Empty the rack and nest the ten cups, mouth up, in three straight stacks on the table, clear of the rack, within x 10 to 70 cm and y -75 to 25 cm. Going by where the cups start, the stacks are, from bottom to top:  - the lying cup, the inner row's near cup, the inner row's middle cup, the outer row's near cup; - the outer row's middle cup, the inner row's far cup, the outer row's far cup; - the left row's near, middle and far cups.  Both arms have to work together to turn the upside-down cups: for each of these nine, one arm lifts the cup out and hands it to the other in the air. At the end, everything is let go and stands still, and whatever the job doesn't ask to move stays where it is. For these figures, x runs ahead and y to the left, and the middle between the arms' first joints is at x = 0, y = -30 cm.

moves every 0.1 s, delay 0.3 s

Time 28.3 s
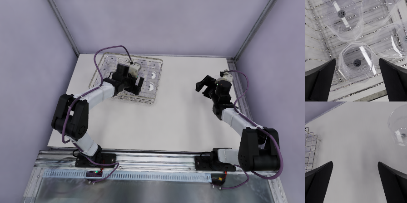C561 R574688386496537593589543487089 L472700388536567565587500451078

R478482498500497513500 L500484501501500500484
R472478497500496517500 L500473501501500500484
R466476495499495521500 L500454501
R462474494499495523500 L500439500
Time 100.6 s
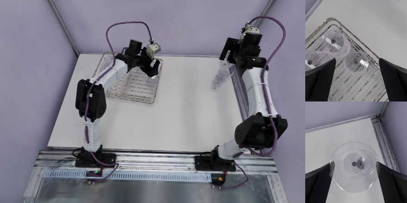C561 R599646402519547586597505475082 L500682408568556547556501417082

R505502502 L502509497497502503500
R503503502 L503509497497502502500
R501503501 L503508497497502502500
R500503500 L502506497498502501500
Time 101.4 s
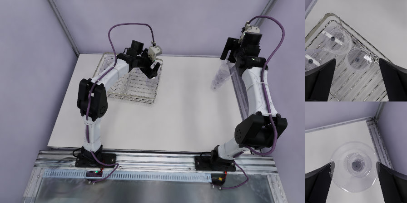C561 R602646403523546586596501473082 L499685408566560546554505416082

R499503499 L501498500
R499502499 L501498500
R499502499 L501498500
L501498500
hold
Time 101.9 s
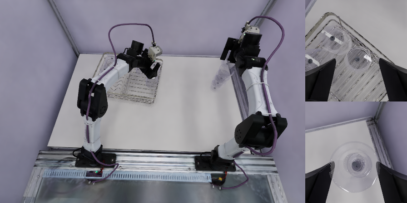C561 R602646403523546586596501473082 L499685408566560545554505416082

hold
hold
hold
hold
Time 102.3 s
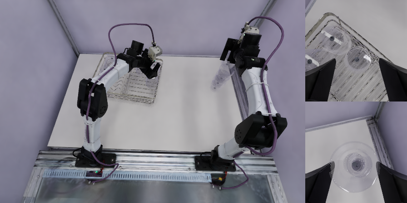C561 R602647403523546586596501473082 L500685408566560545553504416082

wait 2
R502499499 L500503502499499500500
R505500498 L500508502498499501500
R509505496 L500517503497499502500
R514509495 L500528503494499503500
R512511495 L500537502493499503500
R508506496 L500540501492499504500
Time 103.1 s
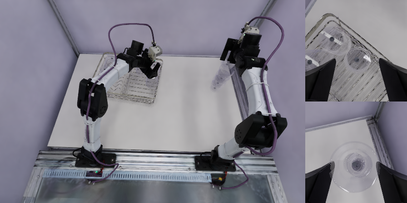C561 R602647403523547585596501473082 L500685408566560545553504415082

R502496498505499499490 L499533500493499503500
R500490500506499499490 L499526500494499503500
R500489500505499499490 L499517500496499502500
R500489500504499499490 L499509499
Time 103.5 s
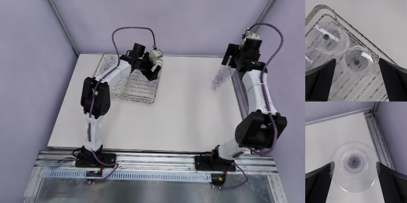C561 R606655402524550583596502472082 L500694409565564541553501415082

R500489499503499499490 L498506499
R500490498503499499490 L498505499
R500491498 L498505499
R501492499 L499505499
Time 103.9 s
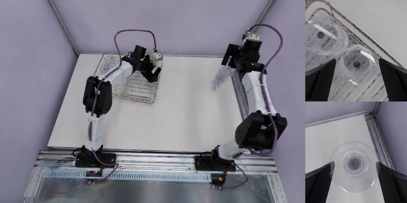C561 R606654402523548584596502472082 L500698409564566539553499415082

R501496499 L498505499
L498504499
R501503500 L499504498
R500503500 L498503499
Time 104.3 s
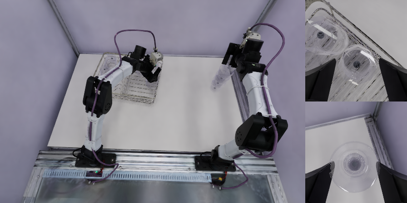C561 R605651401523546586596502473082 L500698409564566539553499415082

R500503500
R500503500
R500502500
R500502500
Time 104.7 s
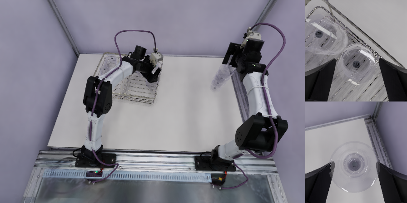C561 R605651401523545586596502473082 L500699408564567539553499415082

hold
hold
hold
R500507502498500501490 L500500500500500500468
R501513504497500501490 L500499500500500500468
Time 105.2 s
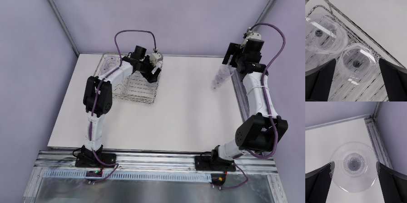C561 R605651401523545586596502473082 L500699408563567539553499415082

R501524507494500501490 L500499500500500500476
R502535510491500502490 L500500500500501500480
R502542513489500502490 L500497500500500500480
R502544512489500502490 L500494500500501500480
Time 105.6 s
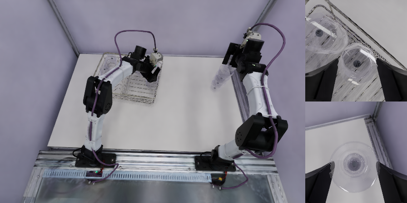C561 R605652401523546586596502473082 L500699408563567539554499416071

R501532509492500501490 L500480500
R501519505495500501490 L499465500
R500510503497500501514 L499446501502501499490
R500508502498500501509 L499433499503501498490
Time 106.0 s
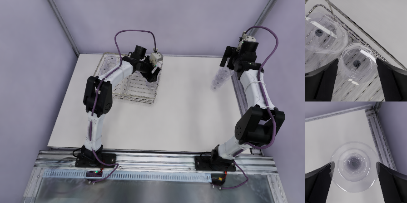C561 R606662405522553582596501473082 L500699408563568538554498416071

R500508502498500501508 L498433496503501496490
R500508502 L497439492502501496490
R500502499 L496453489499501495490
R499496496 L495457489498501493490
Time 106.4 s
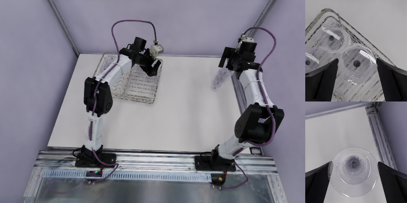C561 R606664405522554581596501473089 L500684410563566541554500416071

R498477491 L494462490495497485490
R496458485 L494470490490494478490
R490448481499500503500 L494471487484488469490
R484450477499500506500 L495457485483484460490
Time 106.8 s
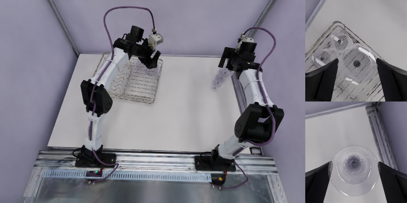C561 R606664405522555580596501473089 L499669409565562543555500416071

R465470472498498515500 L498440482483479451490
R448485470498496524500 L501429481483476444490
R426495468500494536500 L505429478482474440490
R409499468501492545500 L508433476481473438490
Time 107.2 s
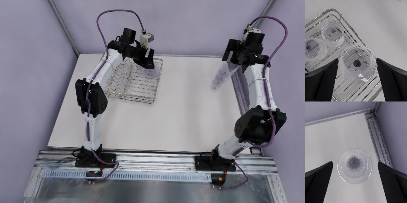C561 R606650403521553582596503473089 L494672406570559540565470430071

R394503465501491554500 L511439474481473438490
R387500467503491559500 L512441472482473439490
R382494469505492563500 L512441474486474445490
R381487471507492565500 L512441476489475450490
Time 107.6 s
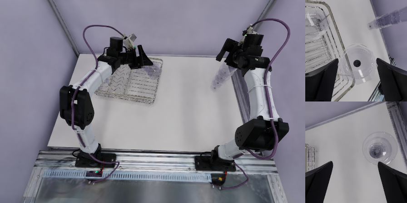C561 R588648396502555584593530478089 L494666398577537552558426466071

R387480475508493564500 L510443481495480459490
R394475479508494563500 L504449486498483467490
R408470483508496557500 L498458494502488477490
R421467486509497552500 L495465497505492485490
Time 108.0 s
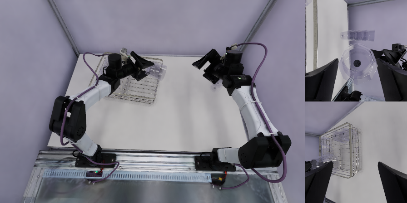C561 R555655386467544583565574486089 L498661388573519565524403501071

R444465491508500542500 L495471497507495490490
R463469498507502533500 L496475495507497493490
R482476502505503522500 L497477494508498495490
R493482503503504514500 L497478493508499496490
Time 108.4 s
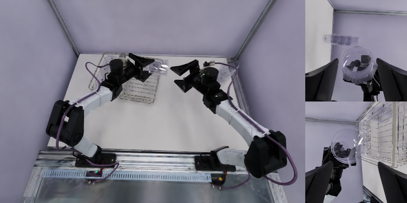C561 R525655379444519581524597494089 L500655388568511572506401510071

R498489502502503509500 L498479493508500497490
R498495500500502505500 L499482494507500497490
R498500499499501503500 L500489497504500498490
R497503499 L501498499
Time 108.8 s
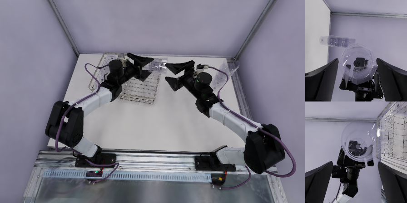C561 R518649380443502582503600500089 L499653387567507574502400508071

R497504499 L501504501
R497504499 L500506501
R498503499 L500506501
R500503500 L500506501
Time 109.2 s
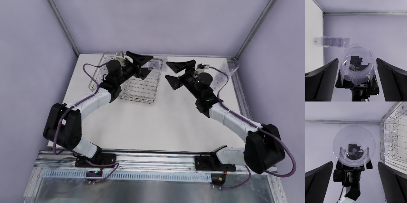C561 R518648380444499583500600501089 L499648386567501574499400502071

L500504501
L500504502
L500504502
L500504501
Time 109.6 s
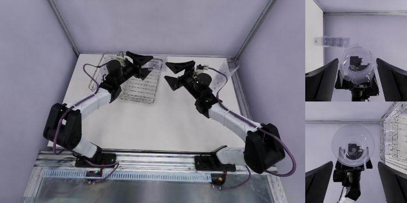C561 R518648380444500583500600500089 L499648386567501574499400502071

L500504502
R500499500 L500504502
R500498501 L500504502
R497498507 L500503501
R495497514 L500503501
R492496523 L500503501
R490488528
R491484525503499502500
R494485522503500501500 L501496498
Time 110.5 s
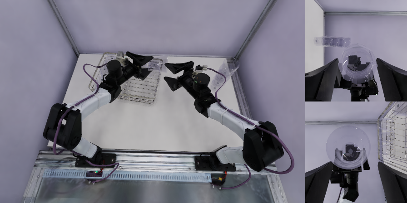C561 R517651382444503583501600497089 L499649386567502574500400503071

R498486514503500501500 L501495498
R501486509503500501500 L502495497
R503487506 L501495498
R504487505 L501495498
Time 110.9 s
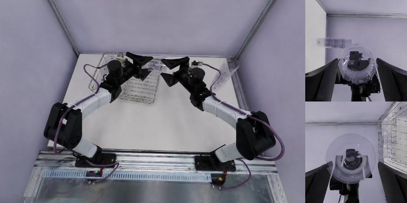C561 R513651388443503582501600497089 L499650387566504575501400505071

R504487505 L501495499
R504487505 L500495499
R503488505 L500496500
R501492503 L499497500
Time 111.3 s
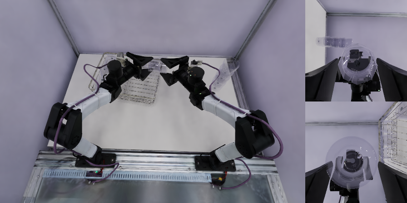C561 R513651389443503582500600497089 L499650386567504574501400505071

R500497501 L499498501
hold
hold
hold
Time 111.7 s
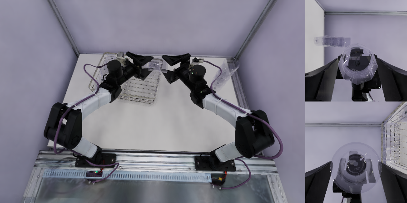C561 R514648390444500583499600499089 L499649386567502574499400503071

R500500500500500500479
R500500500500500500479
R500498499500500500484
R500498499501500500486
R500498499501500500486 L499501501500500501514
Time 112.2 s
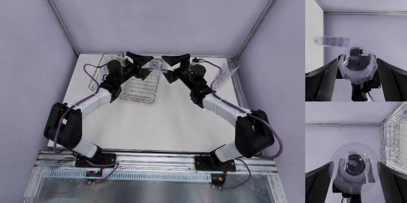C561 R514648390444501583500600499084 L499649386567502574499400503071

R500498499501500500486 L499501501500500501512
R500498499 L499501500500500501511
R500497499
R500497499
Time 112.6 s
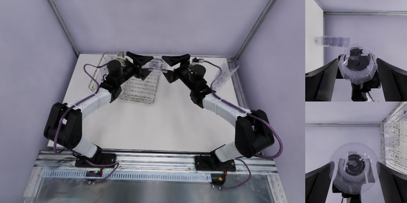C561 R514649390444501583500600499083 L499649386567502574499400503077

R500497499
R501497499 L499500500
R502497499 L498500499
R509497500 L491499496
R515498500 L485498494
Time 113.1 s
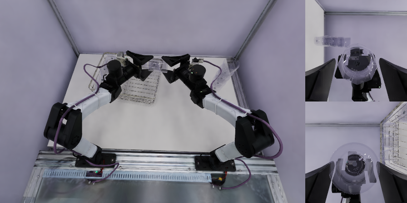C561 R514649390444501583500600499083 L499649386567502574500400503083

R530505502501501492490 L480503496503502504500
R542512502501500485490 L478511499504504509500
R556529504501500470490 L484526512508508520500
R563543505500499459490 L491537523512511529500
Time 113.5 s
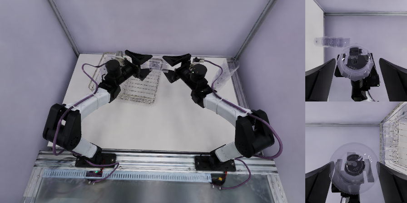C561 R516649391444501583500600499083 L497647386567501574500400502083

R566559506499498446490 L496545537518516540500
R568566507499497439490 L498554547522518548500
R567573507500495433490 L495562552525520555500
R568583508499496430490 L493567552527522559500
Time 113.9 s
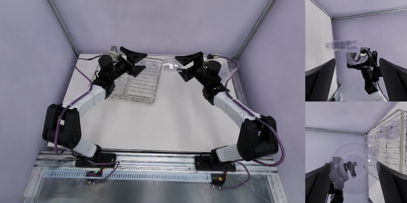C561 R535654395450514586525597499083 L491649391568504573516402490083

R565592509497497430490 L492570552527522561500
R564594510496499432490 L490573550527522562500
R558582509498500440490 L488573545524521558500
R553575506498501448490 L487570541521518555500
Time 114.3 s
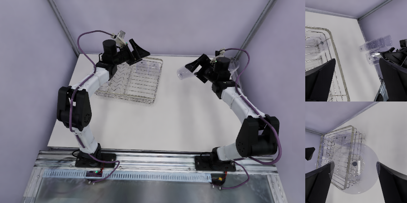C561 R554669398465538586575566501083 L489660411573518566555427460083

R539553503499501462490 L487562532516515546500
R527531504501501474490 L490553525513512538500
R515512503503500485490 L494541512506509526500
R508505502503500492490 L497531505502506516500
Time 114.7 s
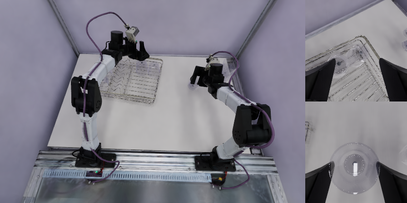C561 R568693400489555583598519500083 L485673428569536563572477434083

R504508498501501495490 L499523500499503508500
R503511496499501497490 L501519499498502504500
R503512495498501497490 L502518499497501502500
R502512494497501498490 L503518498496501501500
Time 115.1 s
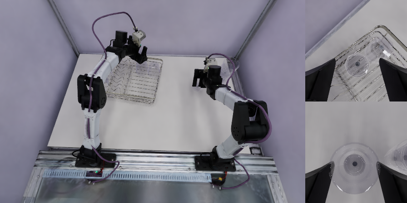C561 R573695402497554584600504502083 L483680433563546562569503428083

R502511495497501498490 L503518498496501501500
R501508496 L503516498496500500500
R500506498 L502510498
R499503499 L501503499
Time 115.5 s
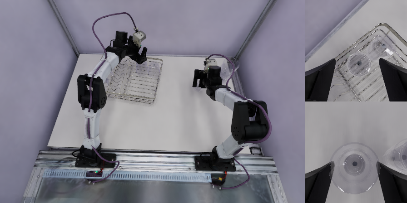C561 R574696402498554584600502501083 L482681434563547562568506427083

R499502499
hold
hold
hold
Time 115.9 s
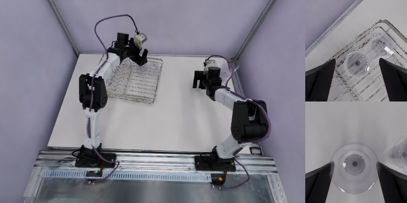C561 R574698401500555583600501500083 L483684433563549561568504426083

R500502500 L500505500499500500500
R499504500 L500510500498500500500
R499508500 L500519500496500501500
R499511500 L500529501494500501500
R499513501 L500537501493500501500
R498512502 L500540501492500502500
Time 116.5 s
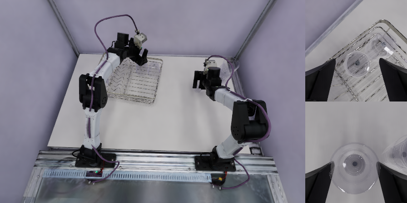C561 R574699401500556583600500500083 L483685433563549561568504427083

R498508503 L500531500494500501500
R498504504 L499523500496500501500
R498499504503500501490 L500512500
R498499503 L500505500
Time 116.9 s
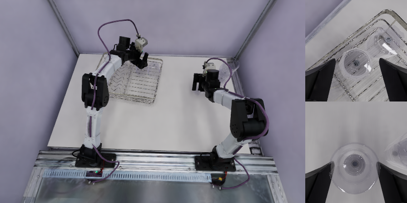C561 R574704400500557582600500500083 L483695434562554557568500426083

R498499502 L500504501
R498498502 L500504501
R498499502 L500504501
R498499502 L500504501
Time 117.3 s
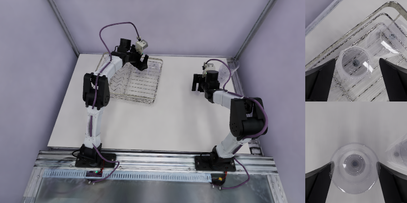C561 R574705401500556583600500500083 L483698433562556556568499426083

R499499502 L500504501
R499499501 L500503501
hold
hold
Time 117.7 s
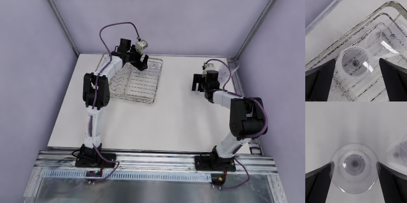C561 R574704401500556583600500500083 L483699433562556556568499426083

L500498501
L500498501
hold
hold
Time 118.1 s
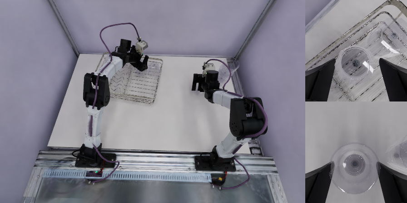C561 R574704401500555583600500500083 L483700433561556556568499426083

R499499500500500500514 L500499500500500500468
R499499500500500500508 L499499500500500500468
R499495498500500500507 L500499499499500500476
R500491496 L500499498499501500479
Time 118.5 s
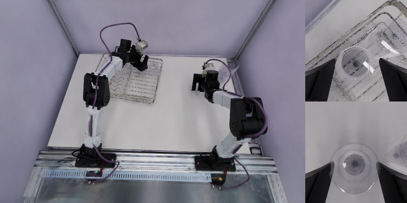C561 R574704401500555583600500500083 L483699434561556556568499427079

R501477489 L500496498499501500479
R501464483 L501494498499501500479
R500453480499500501500 L500479497
R498451480499501503500 L500465497
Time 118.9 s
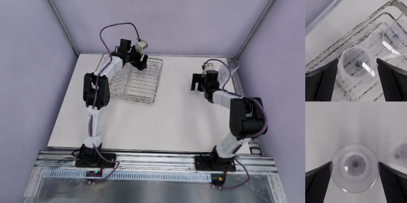C561 R574704401500555584600501500089 L483699434561556556568499427072

R492462483498501508500 L500444497501501498490
R485474484496500513500 L500428498503501497490
R475480483494499520500 L498426495505501495490
R468477484494499526500 L496429492506501493490
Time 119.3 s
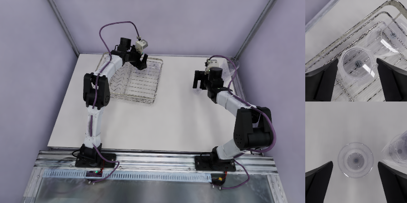C561 R573691397499552585600502500089 L483696433561558555568498427072

R459467483496499532500 L495442488505500490490
R453460482497499537500 L495439484506500487490
R448455481497498542500 L496430481506496479490
R445453480496498545500 L498423479505493472490
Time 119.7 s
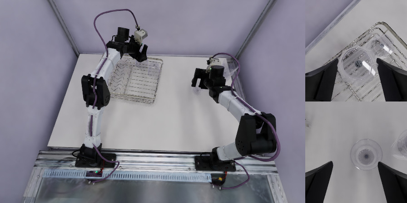C561 R568686394491553584598518499089 L483681434562554557568499427072

R444452480496498547500 L504421474500488462490
R442450480496498548500 L509423470495485455490
R442448480497499548500 L514427463488482448490
R444451480497499548500 L517427458485480443490
